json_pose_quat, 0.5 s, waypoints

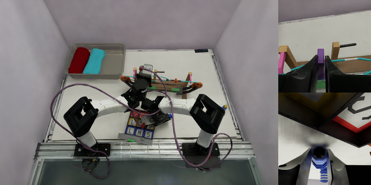R 184 -123 18, 7 -15 -99, 92 39 0, 24. L 377 -11 222, 97 -23 -5, -23 -97 0, 10. Camera -172 23 944, 51 2 -86, 0 -100 -2
{"right": {"position": [0.184, -0.123, 0.018], "rotation": [0.071, 0.552, 0.830, -0.045], "gripper": 0.024}, "left": {"position": [0.377, -0.011, 0.222], "rotation": [0.081, 0.719, -0.082, 0.686], "gripper": 0.010}}

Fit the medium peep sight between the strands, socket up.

{"right": {"position": [0.202, -0.165, 0.079], "rotation": [-0.034, 0.566, 0.822, 0.041], "gripper": 0.000}, "left": {"gripper": 0.000}}
